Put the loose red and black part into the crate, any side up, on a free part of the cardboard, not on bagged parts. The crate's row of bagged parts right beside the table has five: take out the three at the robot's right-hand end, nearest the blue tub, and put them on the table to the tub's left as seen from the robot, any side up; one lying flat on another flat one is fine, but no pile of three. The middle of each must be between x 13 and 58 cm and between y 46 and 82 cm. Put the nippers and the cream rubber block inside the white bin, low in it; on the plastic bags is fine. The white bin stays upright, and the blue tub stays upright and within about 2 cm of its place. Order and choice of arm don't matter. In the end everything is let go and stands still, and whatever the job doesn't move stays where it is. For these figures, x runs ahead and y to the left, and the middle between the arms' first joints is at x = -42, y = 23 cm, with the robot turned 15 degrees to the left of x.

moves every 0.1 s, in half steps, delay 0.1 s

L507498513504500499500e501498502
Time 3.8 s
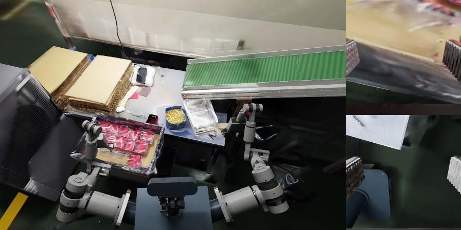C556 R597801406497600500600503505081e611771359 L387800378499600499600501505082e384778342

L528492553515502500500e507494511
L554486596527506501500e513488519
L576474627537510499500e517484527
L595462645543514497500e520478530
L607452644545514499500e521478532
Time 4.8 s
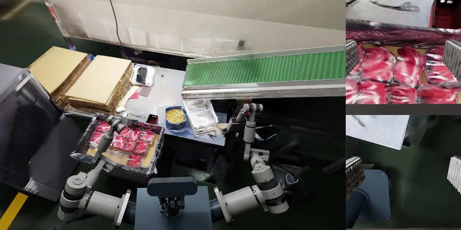C556 R597801406497600500600503504081e611771359 L426784429509585552599500483082e391771351

L502492508
L501494504
L501494504
L501496504
L499496504
L499494504
L501494504
L501494504
L499494504
L499494504
L501496502
hold
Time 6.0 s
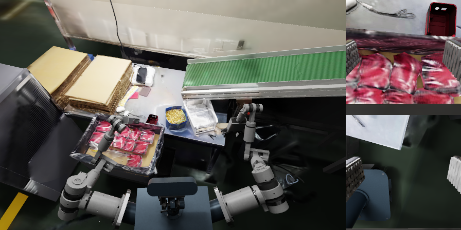C556 R597801406497600500600503504081e611771359 L427784430509585553599500484082e389771351

hold
L502536499495512505500e484504494
L505616488480538511500e448510476
L494678470468550510500e422514462
L483650465473536507500e436508467
L484568479486514504500e471502485
L495512495
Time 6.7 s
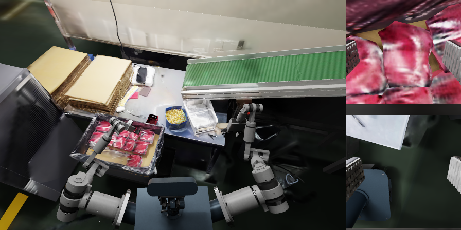C556 R597801406497600500600503504081e611771359 L426813424516593532589500455082e379773346

hold
hold
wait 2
L507508502502488501500
L517516502501476504500
L518516497501482502500
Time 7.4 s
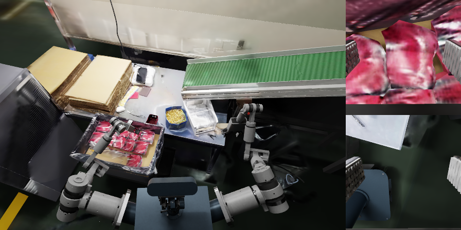C556 R597801406497600500600503504081e611771359 L427814425513593534592501461082e380774345

L518514499501482502500
L519518501501474504500
L520514499501482502500
L518514499501482502500
L518518499501476504500
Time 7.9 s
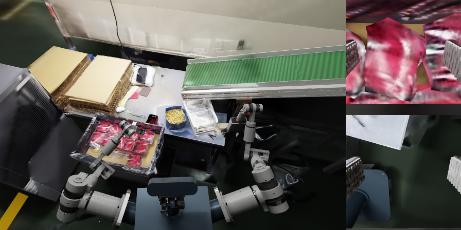C556 R597801406497600500600503504081e611771359 L431818425503593537598504482082e389776345

L518514499501482502500
L510514499
L502518499e487498499
L505512497e486496504
L509504496
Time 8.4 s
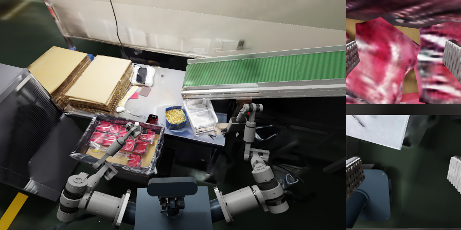C556 R597801406497600500600503504081e611771359 L434820426500592538599504490083e393777345

L511502495
L513502493
L514502492
L515502494
L509490496e493490512
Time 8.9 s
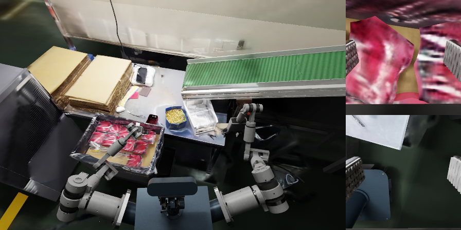C556 R597801406497600500600503504081e611771359 L437820425499592539599505491083e393776346

L503480497e488484518
L498484501
L494494502499514498500
L491502498498526492500
L485502500498526492500
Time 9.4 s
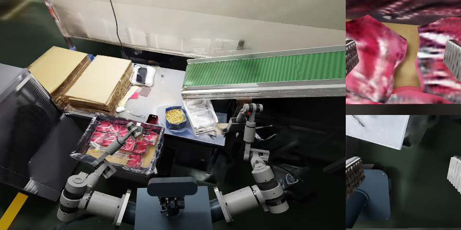C556 R597801406497600500600503504081e611771359 L438819424503593536598503482083e390774347

L485504498498526492500
L487502499498526492500
L484504500498526492500
L490510501498514494500
L492518500
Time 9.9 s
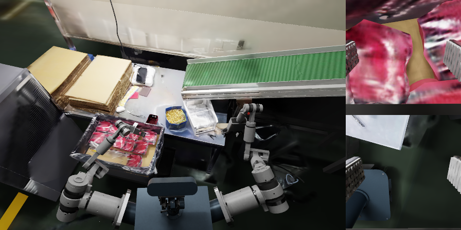C556 R597801406497600500600503504081e611771359 L434820424519593532591496459083e379774345

L503514497
L511504495
L515502494
L516502492
L514502492
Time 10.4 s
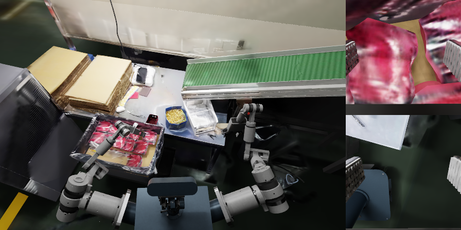C556 R597801406497600500600503504081e611771359 L436820424519592533591496458083e380774344

L514504492
L509490496
L505478497
L502472499
L501472502
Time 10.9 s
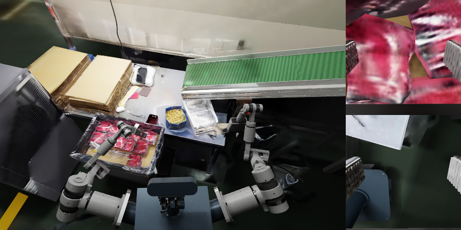C556 R597801406497600500600503504081e611771359 L438819421519593531591495459083e381774345

L501476502
L501486502
L502496501
hold
hold
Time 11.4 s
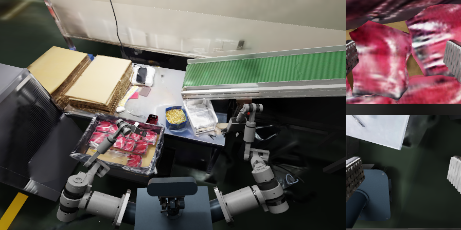C556 R597801406497600500600503504081e611771359 L439815422519593531591495459083e380773346

hold
L484508502501502504500e488502495
L454524506504508507500e469502483
L446526506504508509500e464504480
L467516500e481502489
L493504498
hold
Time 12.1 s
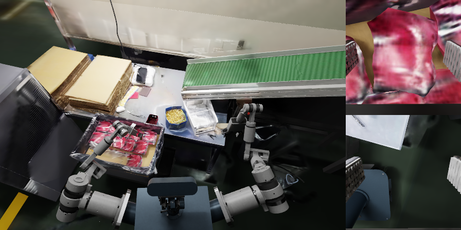C556 R597801406497600500600503504081e611771359 L431819422516593532589500455083e376773344

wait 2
L500500500500500500495
L500502500500500500495
L500502500500500500490
L500500500500500500494
L500506500
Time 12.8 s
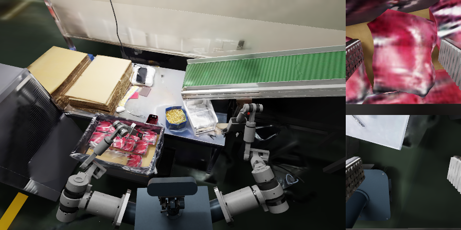C556 R597801406497600500600503504081e611771359 L431819422516593533589500455071e376773344

L502512499
L500512500
L500512500
L500518500
L499522498
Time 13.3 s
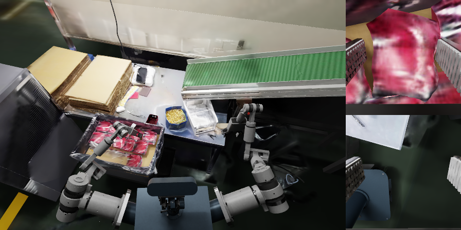C556 R597801406497600500600503504081e611771359 L431822423516593533589500455071e376774343

L499518498
L500516500
L500516500
L499516498
L499510498
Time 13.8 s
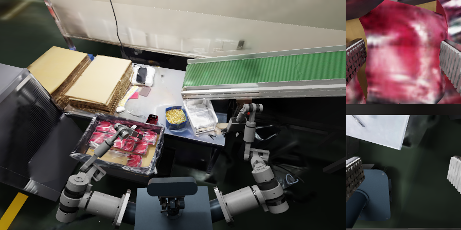C556 R597801406497600500600503504081e611771359 L431826423516593533589500455071e376775341

L500504500500500500495
L500502500500500500495
L500500500500500500495
L500500500500500500490
L500500500500500500490
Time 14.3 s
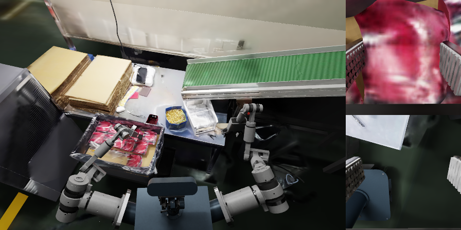C556 R597801406497600500600503504081e611771359 L431827423516593533589500455063e376775341

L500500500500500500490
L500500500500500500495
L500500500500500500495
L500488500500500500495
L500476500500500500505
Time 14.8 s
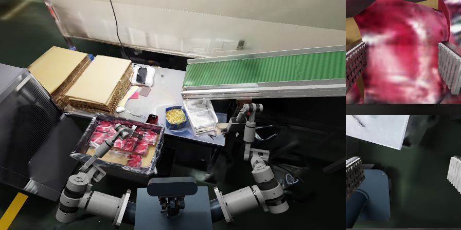C556 R597801406497600500600503504081e611771359 L431827422516593533589501455062e376775341

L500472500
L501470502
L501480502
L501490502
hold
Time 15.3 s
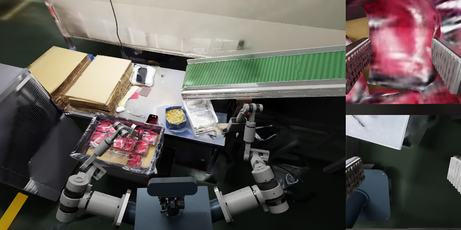C556 R597801406497600500600503504081e611771359 L431822422516593532589500455061e376773344

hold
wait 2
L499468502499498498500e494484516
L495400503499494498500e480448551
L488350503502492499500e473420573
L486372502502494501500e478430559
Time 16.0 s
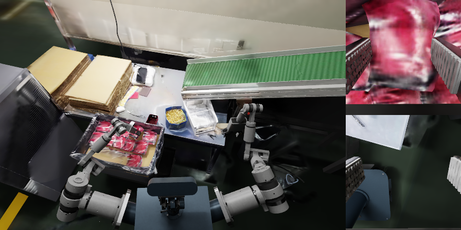C556 R597801406497600500600503504081e611771359 L430804422516593532591499459061e374768349

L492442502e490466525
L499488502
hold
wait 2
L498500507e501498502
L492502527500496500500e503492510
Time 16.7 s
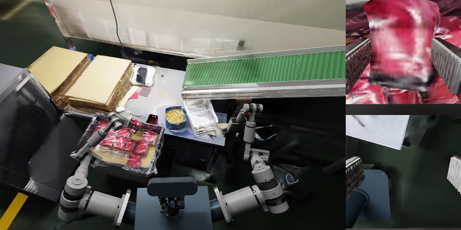C556 R597801406497600500600503504081e611771359 L429796422515593533592500460061e372759356

L487502553500494500500e506482517
L478502574501492502500e511472526
L469500589501488502500e514466531
L461500595498486501500e515462533
L455498596500486500500e517458533
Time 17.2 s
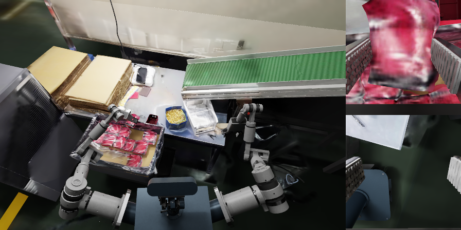C556 R597801406497600500600503504081e611771359 L422798442511593534595500468061e374753361

L449494592502486499500e514460531
L448494579500486500500e513460528
L453494566500488500500e512464524
L463494549502490499500e508474516
L478496528502494499500e506486509
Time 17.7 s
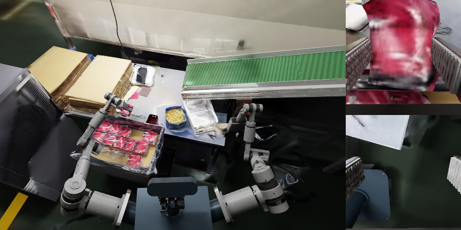C556 R597801406497600500600503504081e611771359 L409797461507593536598500480061e377745368

L492498510e503494503
hold
hold
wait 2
L501516504e506502500
L502558514e515514496
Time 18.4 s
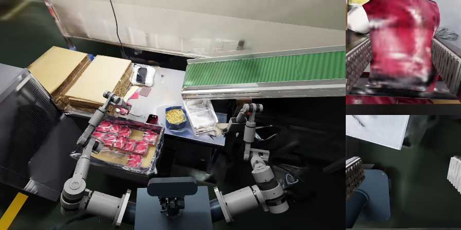C556 R597801406497600500600503504081e611771359 L408797464508593537598500481061e379745368

L497604521498500499500e525526493
L494628516e530532490
L490622509e528532489
L492584500499500502500e518524491
L497534497e507512494
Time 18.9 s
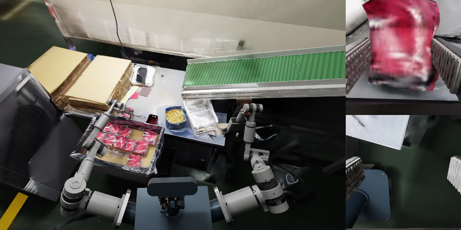C556 R597801406497600500600503504081e611771359 L407823469508592537598500480061e384749367

L499508498
L499504498
L499504496
L499504496
L499506496
L499506496
L499504496
L499504496
L501504496
L499504496
L499504496
L499506498
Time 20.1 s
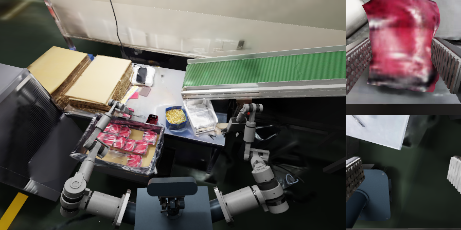C556 R597801406497600500600503504081e611771359 L407823469507592538598500480061e385750367

L499504498
L501504496
L499506496
L499504496
L499504496
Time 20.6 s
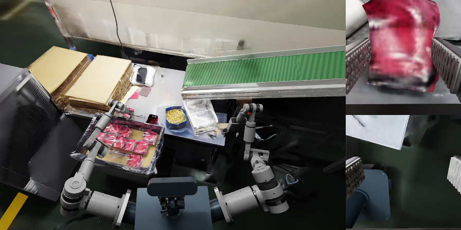C556 R597801406497600500600503504081e611771359 L407823469507592538598500480061e385750367

L499512496
L499520496
L499520496
L499520496
L499518496498500501520
L500514494498500501519
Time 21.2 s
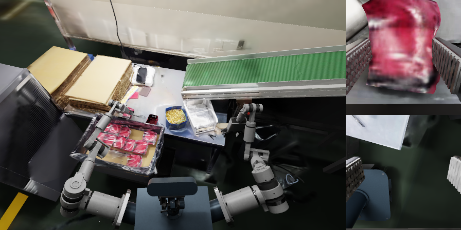C556 R597801406497600500600503504081e611771359 L407825469507592538598500480063e385750367

L501506496500500500516
L502500499500500500505
hold
hold
hold
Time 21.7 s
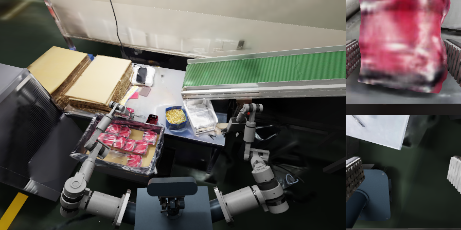C556 R597801406497600500600503504081e611771359 L406828467507593536598500481079e385751366

L500488500
L500476500
L500472500
L498480501
L498482501
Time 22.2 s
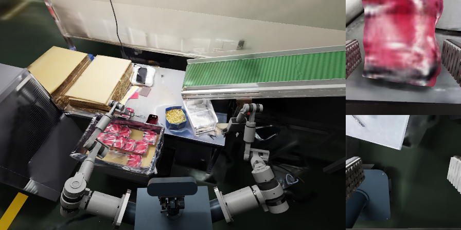C556 R597801406497600500600503504081e611771359 L406824467507593536598500480079e384750366

L500476500
L501470502
L501480502
L501494502
hold
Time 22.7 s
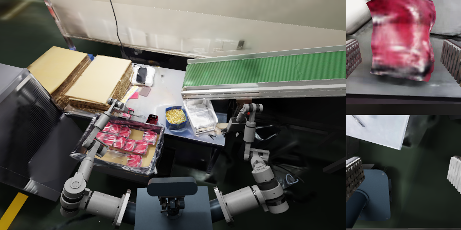C556 R597801406497600500600503504081e611771359 L406819467507593536598500480079e383749367

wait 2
L501492496e493502498
L507470486499500498500e483502496
L511446472499500496500e471500493
L510426460e462500489
L504414451501502498500e458498488
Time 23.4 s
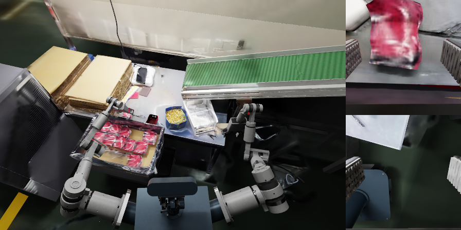C556 R597801406497600500600503504081e611771359 L409808462508593535598499481079e378748366

L498416445e455498487
L489426443501502502500e460496488
L488440454501502504500e469496492
L491464471e480498493
L495486489e491500496
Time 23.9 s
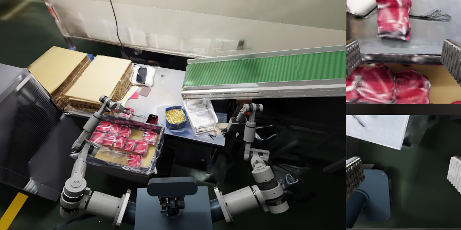C556 R597801406497600500600503504081e611771359 L408791450508593536598500479079e370748364

hold
hold
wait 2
L499530480502500501500e487524481
L495592431e458566434
L496636379499502502500e438588396
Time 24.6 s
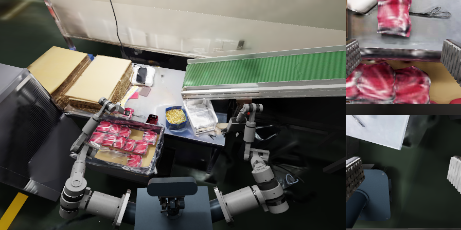C556 R597801406497600500600503504081e611771359 L407795446508592537598500479079e367751360

L499614385496504501500e449568408
L501554442e478530454
L499512488
hold
hold
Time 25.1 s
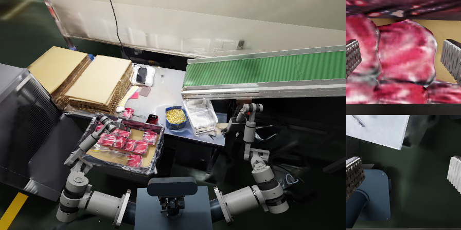C556 R597801406497600500600503504081e611771359 L407813428508593535597500477079e359763345

hold
L508506500
L519514501499502496500
L517512502
L516512500499502498500
L521514501499504496500
L516512500
